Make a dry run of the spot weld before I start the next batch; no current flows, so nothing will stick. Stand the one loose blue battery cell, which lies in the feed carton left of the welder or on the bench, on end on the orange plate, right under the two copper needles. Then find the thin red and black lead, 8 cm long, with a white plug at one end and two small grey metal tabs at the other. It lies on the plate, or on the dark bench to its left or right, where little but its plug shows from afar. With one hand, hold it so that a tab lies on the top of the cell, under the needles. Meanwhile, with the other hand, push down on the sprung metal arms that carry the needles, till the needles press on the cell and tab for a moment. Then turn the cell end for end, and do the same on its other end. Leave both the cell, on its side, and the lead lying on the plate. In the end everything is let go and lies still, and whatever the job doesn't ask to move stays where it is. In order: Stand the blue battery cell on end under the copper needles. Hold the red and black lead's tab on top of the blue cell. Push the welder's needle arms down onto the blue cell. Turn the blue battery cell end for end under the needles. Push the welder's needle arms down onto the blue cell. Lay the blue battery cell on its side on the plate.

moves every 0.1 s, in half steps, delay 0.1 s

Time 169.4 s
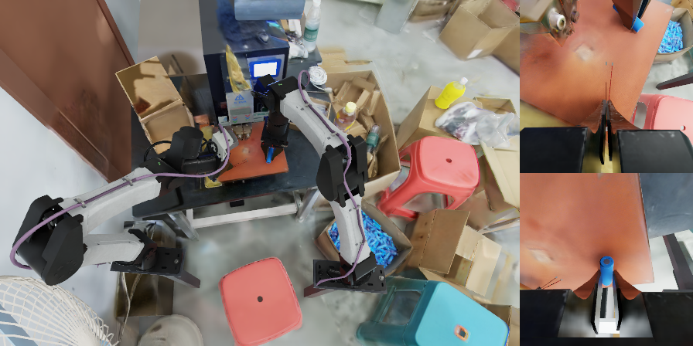C563 R508689361493600499598507482013 L481685353571553546555499417001

R532508467484502490490 L509516495497504503499
R532508467484502490490 L509518495495504504499
R532506467482502491490 L509516495
R532506467482502489490 L505510496
R532508467482502489490 L503504497
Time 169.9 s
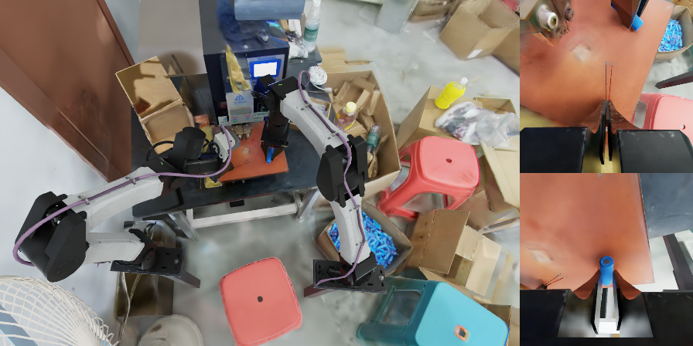C563 R508690361493600499598507482013 L481687353571553545554498416001

R532506467484502490490 L501504496
R530506468484502490490 L501504496
R530506468484502488490 L499504496
R530506468486500488490 L499504498
R530506468486500488490 L499504496
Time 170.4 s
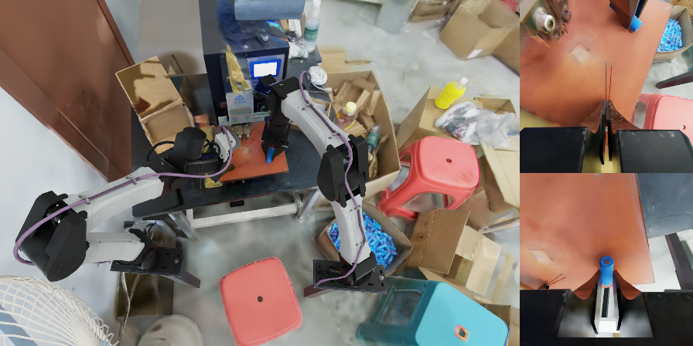C563 R508690361492600499598508480013 L482687353572553545554498416001

R528506468486500488490 L499504496
R528506468486500488490 L497504497
R530506468486500488490 L499504496
R528506468486500488490 L497504497
R528506468486498488490 L497504497
R528506468483498486490 L497504497
